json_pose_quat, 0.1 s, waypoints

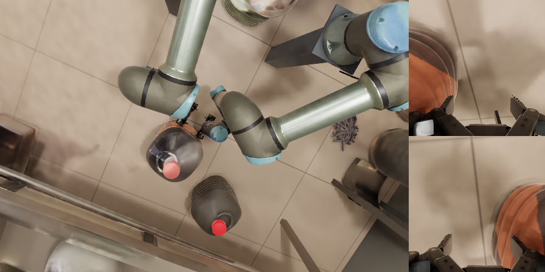R -530 -74 109, -14 20 -97, -98 13 17, 87. L -502 5 146, -13 -40 -91, 98 -20 -5, 86. Camera -314 85 1531, -18 -14 -97, 43 -90 5
{"right": {"position": [-0.530, -0.074, 0.109], "rotation": [0.012, -0.648, 0.751, 0.122], "gripper": 0.087}, "left": {"position": [-0.502, 0.005, 0.146], "rotation": [0.117, 0.751, 0.623, -0.183], "gripper": 0.086}}

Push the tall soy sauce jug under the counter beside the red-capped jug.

{"right": {"position": [-0.544, -0.070, 0.121], "rotation": [0.009, -0.649, 0.750, 0.130], "gripper": 0.088}, "left": {"position": [-0.519, 0.007, 0.156], "rotation": [0.111, 0.750, 0.623, -0.191], "gripper": 0.087}}
